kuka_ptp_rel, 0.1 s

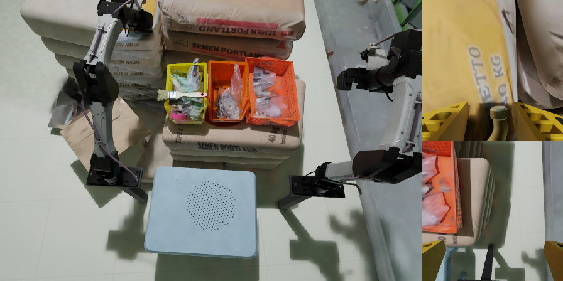R joints -13 77 97 -84 -7 -11, 273 -442 295, 44 3 -90, 1 -100 -3, 94. L joints -6 133 140 -52 3 3, 603 328 222, 70 -12 -71, -17 -98 0, 40. Camera -237 22 954, 40 0 -92, 5 -100 2

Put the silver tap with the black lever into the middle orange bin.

L: PTP_REL {A1 -0.25, A2 0.05, A3 0.04, A4 0.02, A5 -0.16, A6 -0.17}
L: GRIP(39.6)
